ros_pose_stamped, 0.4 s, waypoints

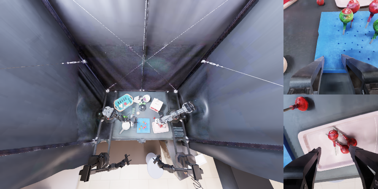R -107 -232 82, 0 -3 -100, -12 -99 3, 49. L -71 60 32, 4 -90 -44, -100 -4 -1, 31. Camera -252 44 1246, 44 -3 -90, 0 -100 3
right_pose: {position: {x: -0.1067, y: -0.2322, z: 0.0817}, orientation: {x: 0.998, y: -0.059, z: 0.002, w: 0.014}}
right_gripper: {position: 0.0491}
left_pose: {position: {x: -0.0707, y: 0.0603, z: 0.0317}, orientation: {x: 0.612, y: -0.589, z: 0.384, w: 0.362}}
left_gripper: {position: 0.0313}

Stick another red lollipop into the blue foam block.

right_pose: {position: {x: -0.1101, y: -0.2304, z: 0.0802}, orientation: {x: 0.999, y: -0.050, z: 0.002, w: 0.008}}
right_gripper: {position: 0.0504}
left_pose: {position: {x: -0.0705, y: 0.0624, z: 0.0287}, orientation: {x: 0.615, y: -0.592, z: 0.379, w: 0.358}}
left_gripper: {position: 0.0305}
